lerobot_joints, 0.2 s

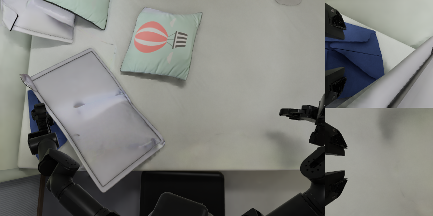R joints 55 -137 -8 -50 50 -65 -41, 453 -481 226, 9 35 -93, 22 90 36, 28. L joints 97 124 19 -37 130 -7 -4, 493 796 85, 59 49 -65, 28 -87 -40, 53. Camera 304 1 1337, 16 9 -98, 2 -100 -8
{"right_j1.pos": 55.1, "right_j2.pos": -137.0, "right_j3.pos": -8.2, "right_j4.pos": -50.2, "right_j5.pos": 50.4, "right_j6.pos": -65.0, "right_j7.pos": -40.9, "right_grip.pos": 34, "left_j1.pos": 96.6, "left_j2.pos": 124.3, "left_j3.pos": 19.2, "left_j4.pos": -37.0, "left_j5.pos": 130.2, "left_j6.pos": -7.1, "left_j7.pos": -4.3, "left_grip.pos": 64}

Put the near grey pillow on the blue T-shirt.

{"right_j1.pos": 55.1, "right_j2.pos": -137.0, "right_j3.pos": -8.2, "right_j4.pos": -50.2, "right_j5.pos": 50.4, "right_j6.pos": -65.0, "right_j7.pos": -40.9, "right_grip.pos": 34, "left_j1.pos": 91.5, "left_j2.pos": 120.0, "left_j3.pos": 17.5, "left_j4.pos": -43.0, "left_j5.pos": 125.8, "left_j6.pos": -12.3, "left_j7.pos": -4.7, "left_grip.pos": 65}
